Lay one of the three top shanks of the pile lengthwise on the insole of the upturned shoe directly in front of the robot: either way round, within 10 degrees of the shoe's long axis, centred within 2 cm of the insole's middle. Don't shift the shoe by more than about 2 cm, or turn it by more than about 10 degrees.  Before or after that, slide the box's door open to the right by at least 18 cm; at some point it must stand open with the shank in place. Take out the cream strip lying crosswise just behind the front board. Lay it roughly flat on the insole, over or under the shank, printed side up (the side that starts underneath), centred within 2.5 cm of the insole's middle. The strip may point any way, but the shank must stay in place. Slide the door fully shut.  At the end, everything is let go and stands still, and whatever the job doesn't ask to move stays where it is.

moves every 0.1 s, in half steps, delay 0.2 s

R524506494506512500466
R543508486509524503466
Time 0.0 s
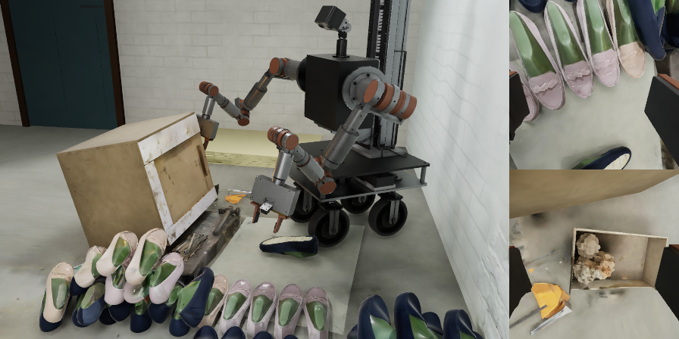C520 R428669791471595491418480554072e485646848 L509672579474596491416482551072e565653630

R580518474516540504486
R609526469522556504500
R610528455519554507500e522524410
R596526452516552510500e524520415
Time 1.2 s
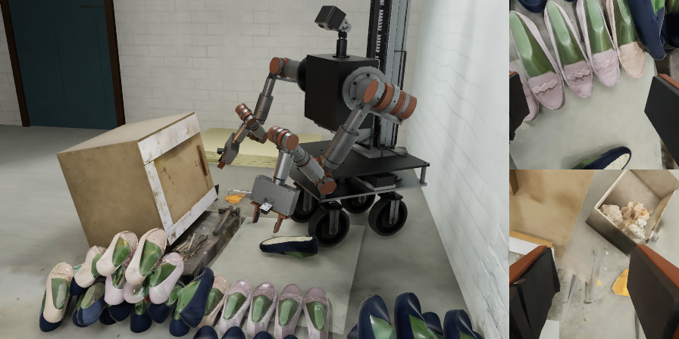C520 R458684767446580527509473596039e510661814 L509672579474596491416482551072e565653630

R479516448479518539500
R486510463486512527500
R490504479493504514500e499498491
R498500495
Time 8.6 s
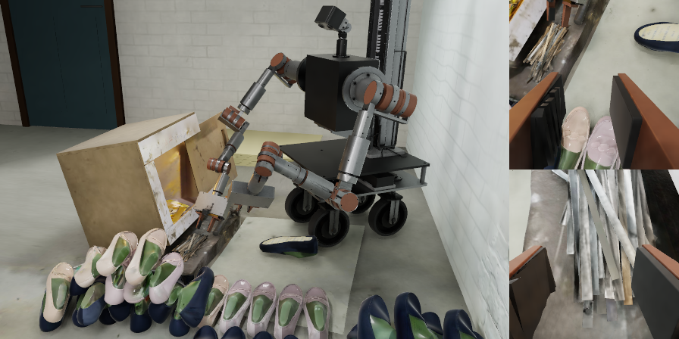C520 R445726678467573440409493541044e485641791 L491671614477573564597521511027e575650585

hold
R503506497500500500471
R504512495500500500471
R504514495500500500490
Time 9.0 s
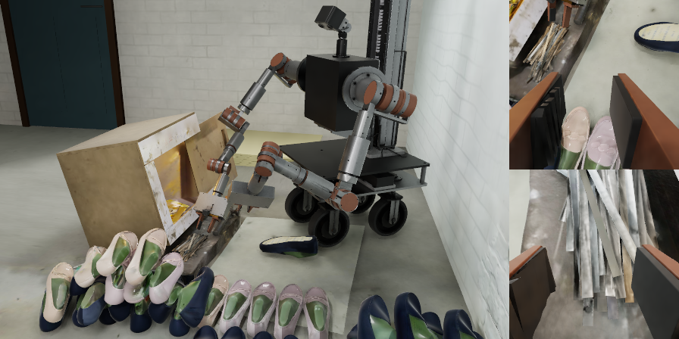C520 R446726678467573440409493541035e485641791 L491671614477573564597521511027e575650585

R503514497
R503512499
R501510498
R500510500
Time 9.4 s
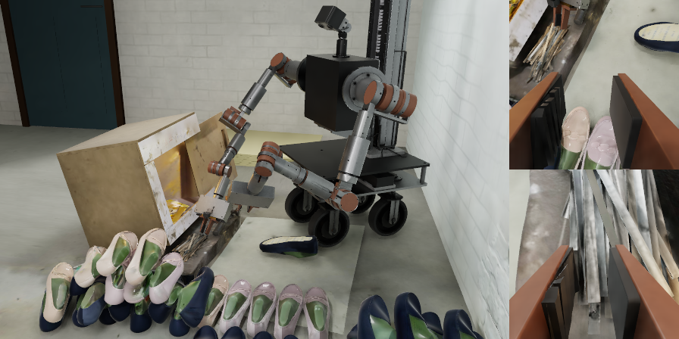C520 R446729677467573440409493540017e486641789 L491671614477573564597521511027e575650585

R500510500
R500506500
hold
R501500498500500500489
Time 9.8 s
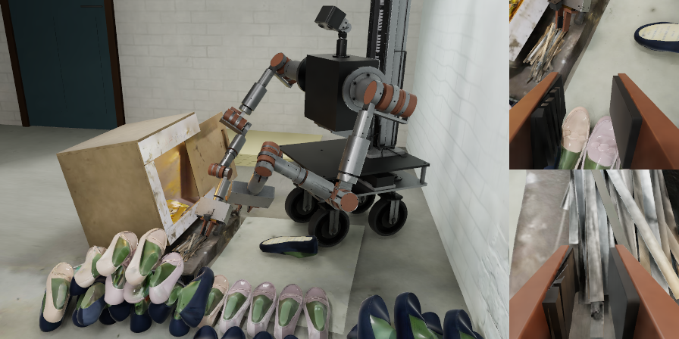C520 R447732677467573440409493540017e487641788 L491671614477573564597521511027e575650585

R500500500500500500489
hold
hold
hold
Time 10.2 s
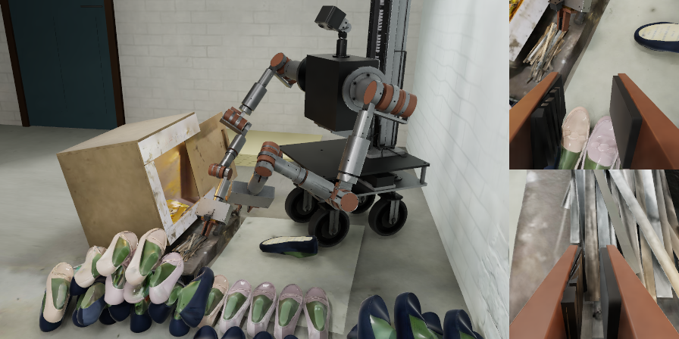C520 R447732677468573440409493540008e487641787 L491671614477573564597521511027e575650585

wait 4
R500496500503500499500
R499492504505500498500
R501494509
R505498515
R506502519
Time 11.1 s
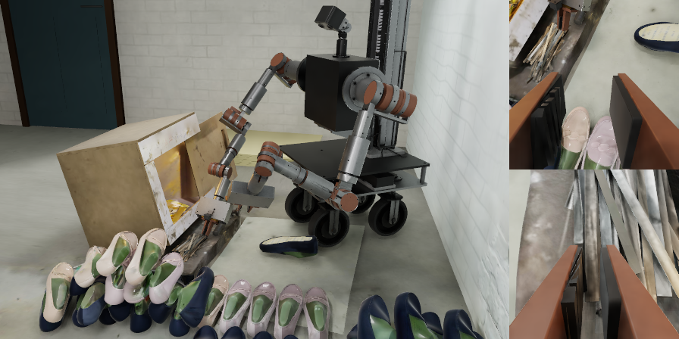C520 R447731677468575441409493540008e487641788 L491671614477573564597521511027e575650585

R506504519497500501500
R502502511497500501507
R500504506500500500507
hold
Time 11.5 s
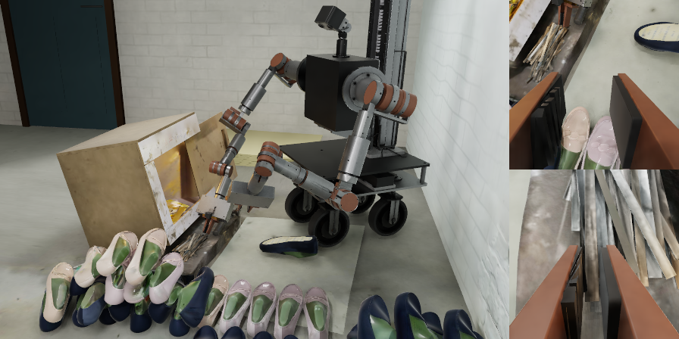C520 R448731681468574441409493540010e486642792 L491671614477573564597521511027e575650585

hold
hold
hold
R500504500
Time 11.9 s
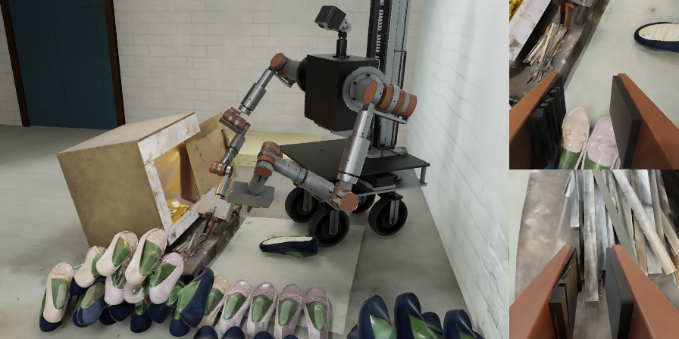C520 R448731681468574440409493540014e486643793 L491671614477573564597521511027e575650585

R503508499
R503508499
R503508499497500501500
R502506501
hold
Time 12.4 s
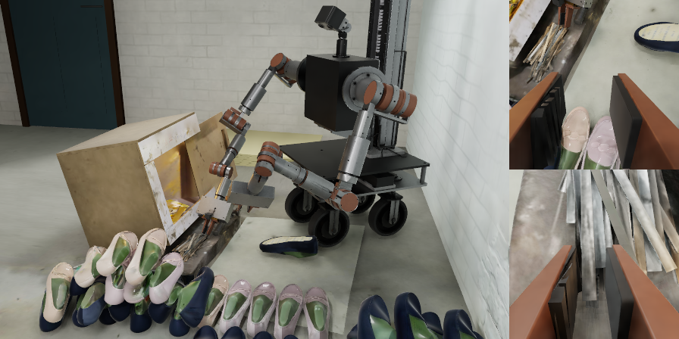C520 R448732681468573440409492540014e486643792 L491671614477573564597521511027e575650585

R500500500501500498492
R500500500500500500492
hold
hold
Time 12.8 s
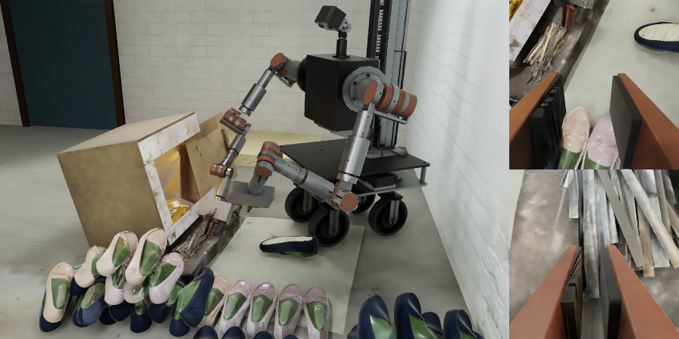C520 R448733682468573440409493540008e487643793 L491671614477573564597521511027e575650585

hold
hold
hold
R498494499503500497500
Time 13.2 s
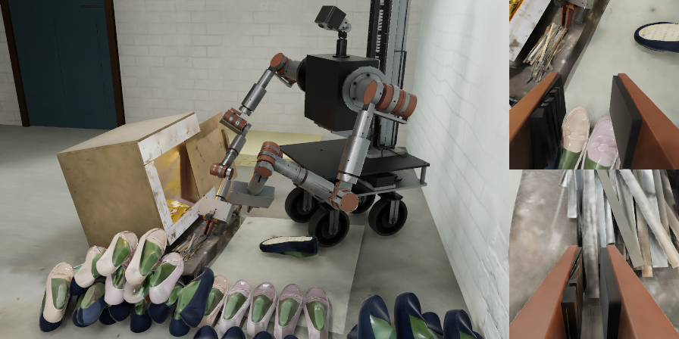C520 R448733682467573440409492540008e487643792 L491671614477573564597521511027e575650585

R494488498508500496500
R493486491507500498500
R494488487
R494490483503500499500
R492492482505502498500
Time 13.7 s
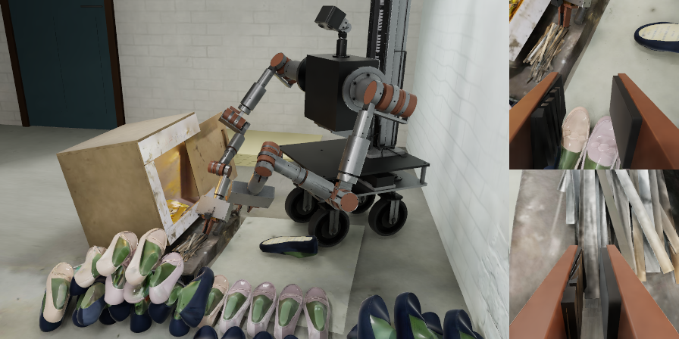C520 R447731681469576443409493540008e485641790 L491671614477573564597521511027e575650585

R494486487508502496500
R498480493508500496500
R498478495505500498500
R499480497505500498500
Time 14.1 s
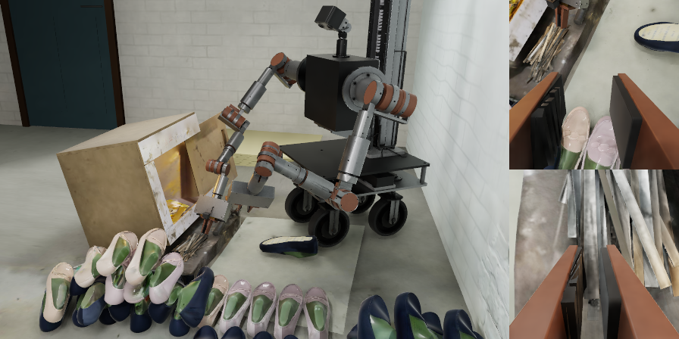C520 R447729679470580448409493540008e485638785 L491671614477573564597521511027e575650585

R500488500
R498496499
hold
hold
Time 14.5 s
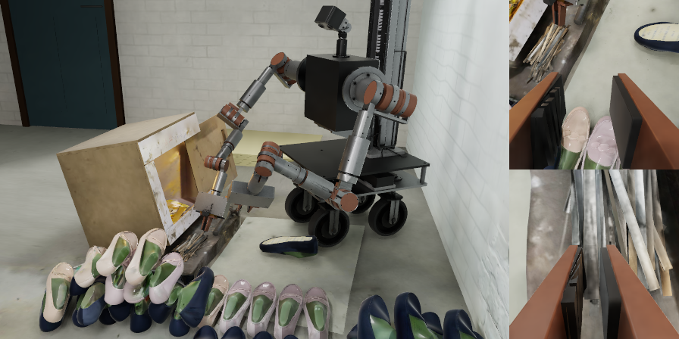C520 R447726678472582450409493540008e484636784 L491671614477573564597521511027e575650585

hold
hold
hold
hold
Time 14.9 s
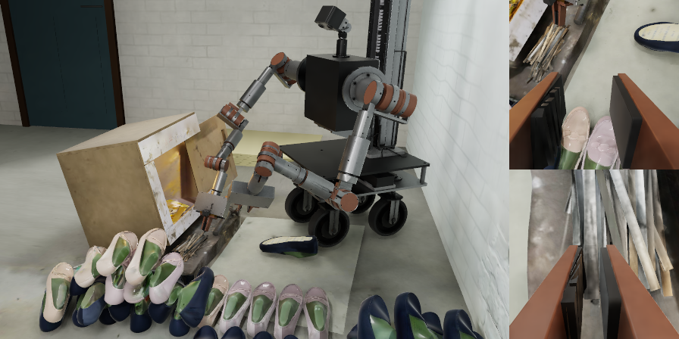C520 R447726678472582450409493540008e484636784 L491671614477573564597521511027e575650584

Le512492472
Le520482445
L505504498e522476440
L504502499e521470435
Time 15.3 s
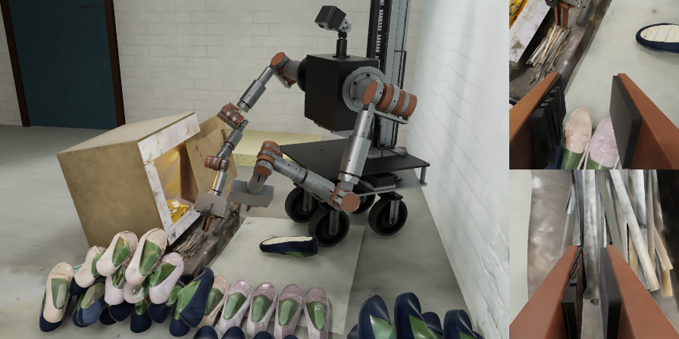C520 R447726677472582450409493540008e484636784 L490670614477573564597521511027e576649581

Le522462429
L503502503e521454425
L504504501e520448422
L504502499e518442421
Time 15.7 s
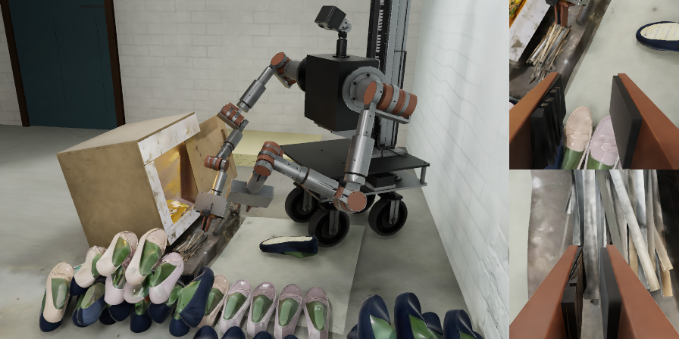C520 R447726677472582450409493540008e484636784 L490670614477573564597522511027e579644571

L506504500e515436423
L504504499e512432426
L505504498e509428429
L507504498e506422432
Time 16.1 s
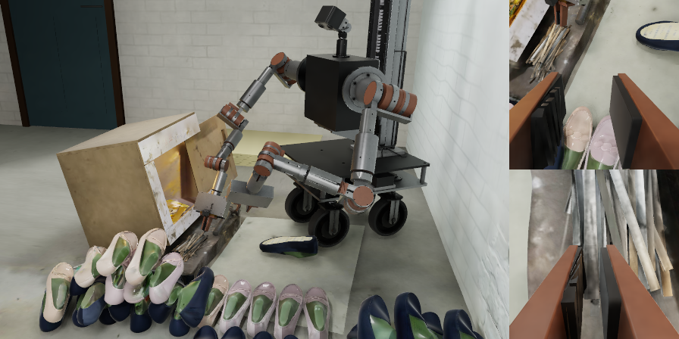C520 R447726677472582450409493540008e484636784 L490671614477573564597522510027e581636559

L505504498e502418435
L503504497e499428449
L504504495
L503504497
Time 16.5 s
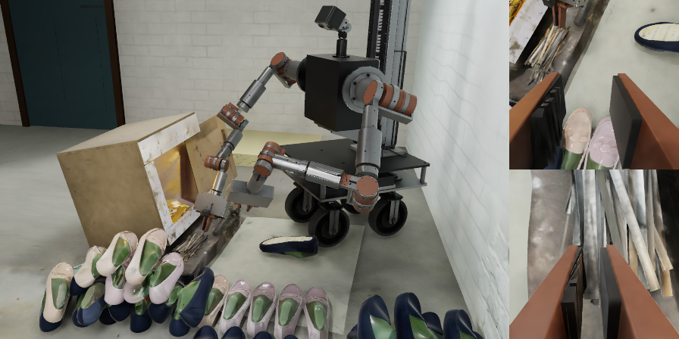C520 R447726677472582450409493540008e484636784 L490670615477573564597521510027e581626550

hold
hold
hold
hold
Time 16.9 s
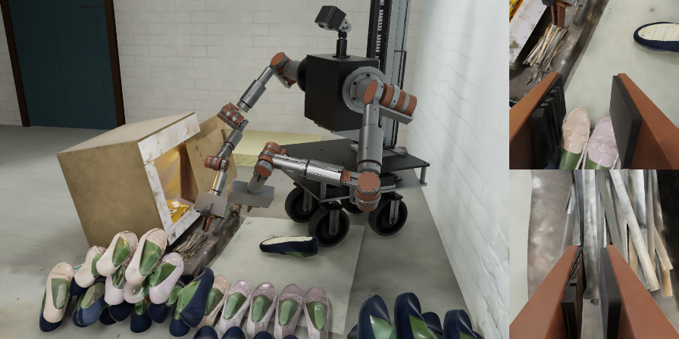C520 R447726677472582450409493540008e484636784 L491671614477573564597521510027e581622547

hold
hold
hold
hold
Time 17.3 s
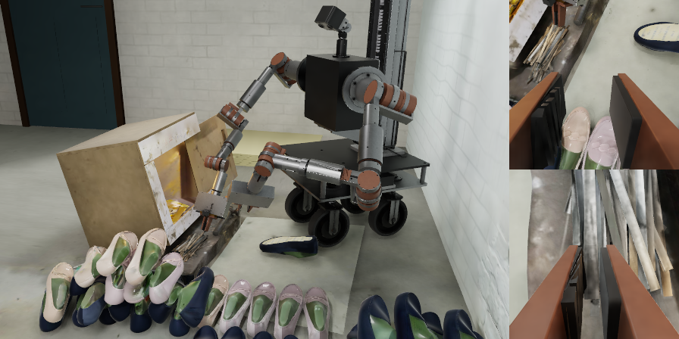C520 R447726677472582450409493540008e483636785 L491671614477573564597521511027e581620547

R508488496495500502500
R513476494490500505500
R527464484484492509500
R539458480478488513500
R549462475475482516500
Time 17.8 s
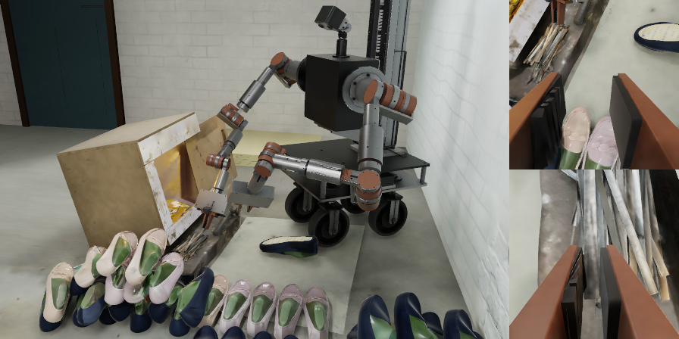C520 R448721676470578444409493540008e483637788 L491671614477573564597521511027e581620546

R553470470474474518500
R557472465474472518500
R558472468476472519500
R560470464474470518500 L498510512
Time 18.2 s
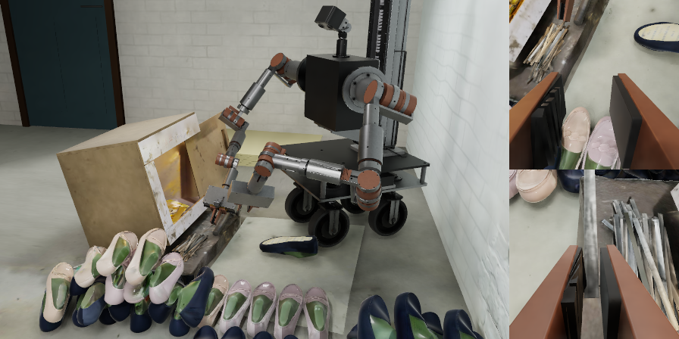C520 R459713669471560426404488527008e484642796 L491671614477573564597521511027e581620547

R557472465474472518500 L496520524
R559474466475472521500e507500488 L495522530
R560472464475470521500 L495522530
R547476470480478514500 L496524528
